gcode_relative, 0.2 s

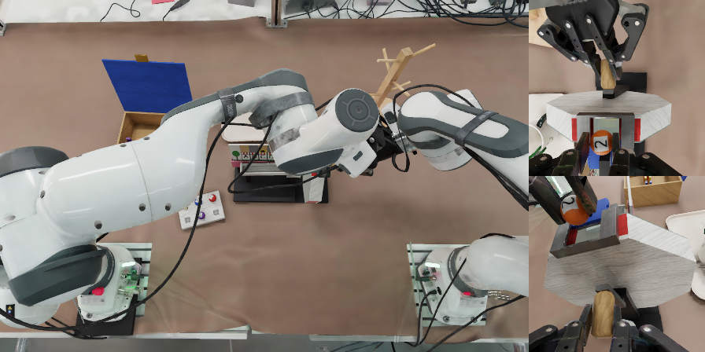R 282 -181 205, -12 67 -73, 98 -1 -17, 23. L 269 -100 290, 20 0 -98, -98 0 -20, 25. Camera -43 27 1046, 32 1 -95, 0 -100 -1

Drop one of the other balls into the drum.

T1 G91 G1 X0.0 Y0.0 Z0.0 A0.0 B0.0 C0.0 S0.3
T2 G91 G1 X0.3 Y0.1 Z-0.3 A0.0 B0.1 C-0.3 S0.0
